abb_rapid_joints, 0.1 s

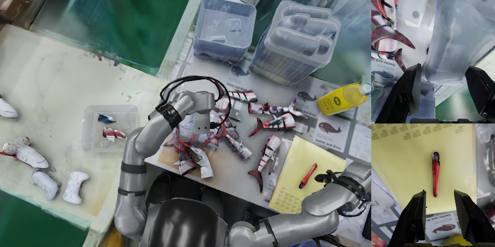R joints -103 -78 141 60 -87 -75 -57, 193 -419 115, 0 1 -100, 48 87 0, 34. L joints -116 25 -106 45 -8 -35 -69, 365 25 124, 21 5 -98, -26 97 -1, 52. Camera 149 39 858, 20 2 -98, 19 -98 2
T_ROB_R: MoveAbsJ [-103.2,-77.9,141.2,60.3,-86.9,-74.6,-56.7], vmax, fine, tool0;
T_ROB_R: g_MoveTo 34.0;
T_ROB_L: MoveAbsJ [-115.5,24.9,-106.2,45.0,-8.2,-34.9,-69.2], vmax, fine, tool0;
T_ROB_L: g_MoveTo 51.9;

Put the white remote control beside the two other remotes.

T_ROB_R: g_MoveTo 34.5;
T_ROB_L: MoveAbsJ [-114.6,37.4,-108.5,38.7,-9.2,-29.1,-70.3], vmax, fine, tool0;
T_ROB_L: g_MoveTo 11.6;
